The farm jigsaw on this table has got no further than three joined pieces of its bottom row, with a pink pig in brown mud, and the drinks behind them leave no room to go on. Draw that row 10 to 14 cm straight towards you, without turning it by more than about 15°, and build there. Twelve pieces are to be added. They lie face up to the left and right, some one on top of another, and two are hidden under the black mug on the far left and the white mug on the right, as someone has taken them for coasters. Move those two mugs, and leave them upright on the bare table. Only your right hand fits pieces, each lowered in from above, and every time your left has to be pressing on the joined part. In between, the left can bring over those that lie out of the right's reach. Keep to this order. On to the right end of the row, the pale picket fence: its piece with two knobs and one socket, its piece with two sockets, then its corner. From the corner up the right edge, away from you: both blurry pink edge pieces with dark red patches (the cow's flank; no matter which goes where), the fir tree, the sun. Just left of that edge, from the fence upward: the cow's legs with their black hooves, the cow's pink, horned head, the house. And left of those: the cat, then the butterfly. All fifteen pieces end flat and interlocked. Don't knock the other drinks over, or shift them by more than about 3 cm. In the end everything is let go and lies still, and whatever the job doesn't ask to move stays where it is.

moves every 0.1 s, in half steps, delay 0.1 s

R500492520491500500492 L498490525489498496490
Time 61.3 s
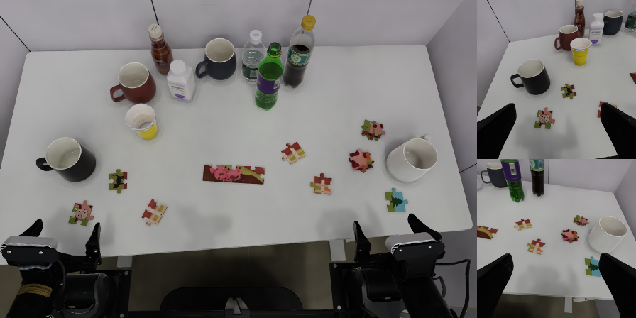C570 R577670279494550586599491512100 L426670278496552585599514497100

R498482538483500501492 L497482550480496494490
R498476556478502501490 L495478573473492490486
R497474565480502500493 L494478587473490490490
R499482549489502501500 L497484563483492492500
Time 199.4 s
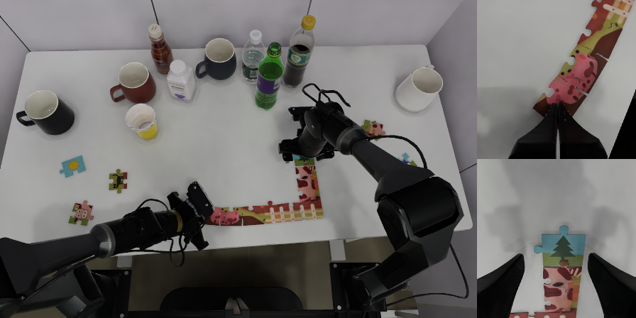C570 R548711323500600500599500510073 L487714288538589526555501416004

R472496412498482501500 L488460508502500504500
R482494442500488500500 L473454522506500504500
R488492475 L459450535510500507505
R493490494 L444458542511504510510
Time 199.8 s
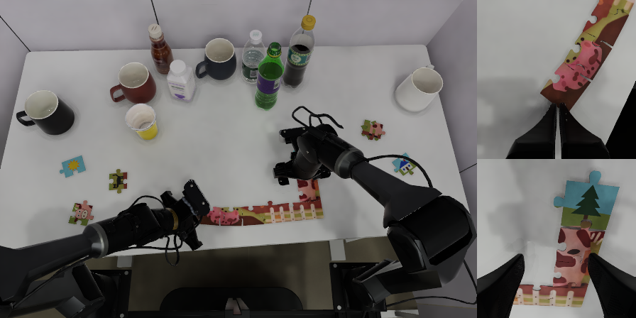C570 R545712312501600497598500518073 L481711289532592525555504416003

R496490500 L436466543510504513509
R497490499 L434472542509504515500
R497490499 L432474543509504515508
R497492499 L431476546507504514508
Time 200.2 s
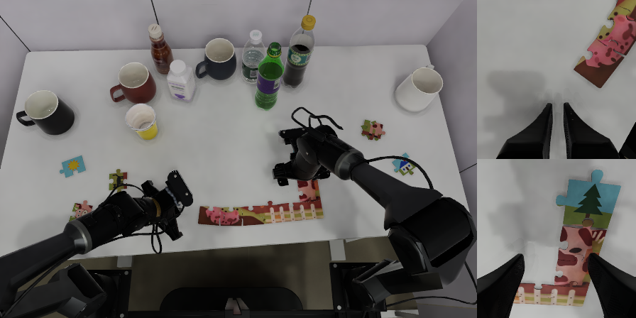C570 R545711312500600498598500518073 L469710293522594525553510416013

R499496498 L429476547508506516500
L457476536509506509500
L457478536506504508507
L445478543506504508507
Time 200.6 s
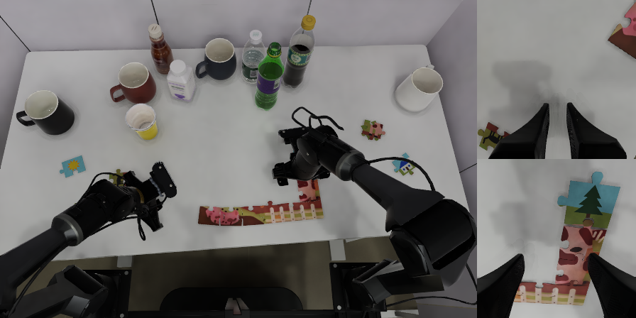C570 R545710312500600499598500518073 L457710298513596524550515415021

L430478548504506514500
L455480536504506509500
L454484535502506508508
L444486540500506509508
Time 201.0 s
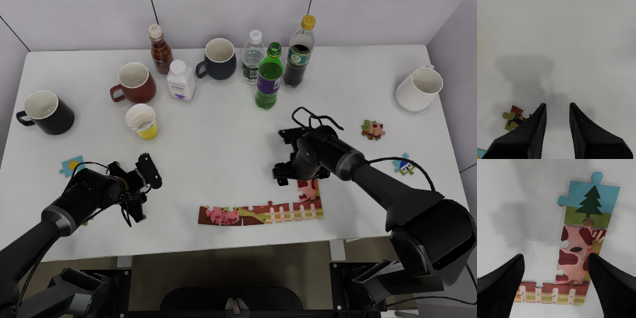C570 R545710312500600499598500518073 L447708302506597523548517414028

L428486545497506512500
L453484536499506507500
L452486534498506505508
L441486539498506505508
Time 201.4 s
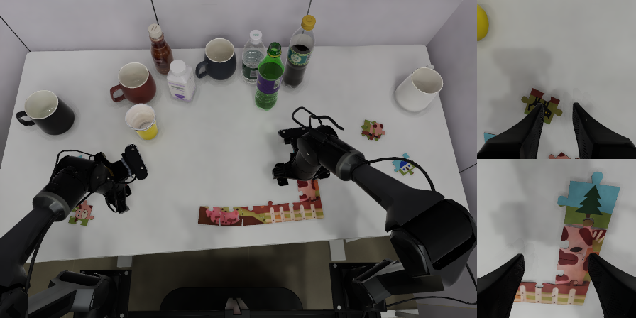C570 R545710312500600499598500518073 L436708307500598519545517412035

L428486545496506506500
L450486535498506505500
L450486535497506504507
L441486539495506503507
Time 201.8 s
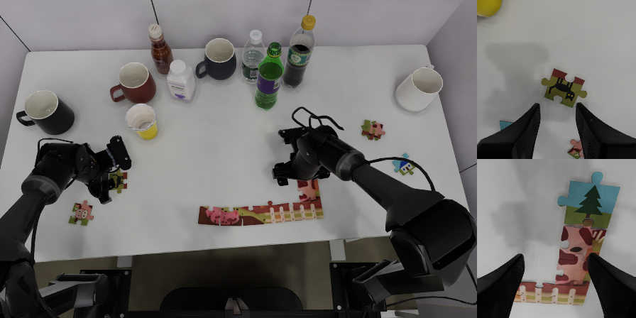C570 R545710312500600499598500518073 L426708311497599514542514410042

L424486545495508503500
L447488534498506501500
L453490531498506501508
L454492533497506499508
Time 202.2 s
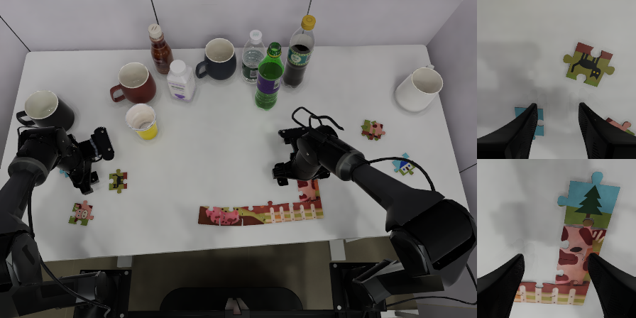C570 R545710312500600499598500518073 L415708315496600508539509408051

L452492534497506499500
L455490530
L464490526500504500500
L477488522
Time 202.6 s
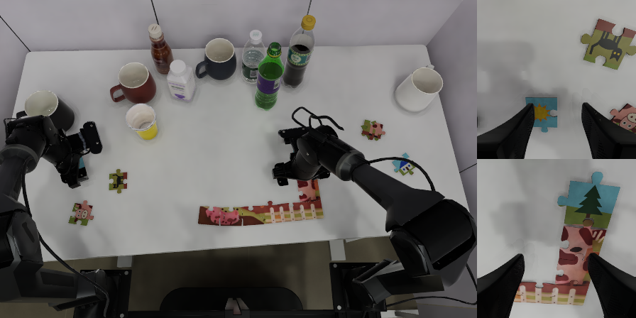C570 R545710312500600499598500518073 L407709318496600504537505407055

L483492521
L484496518504502498500
L484498518
L485498520
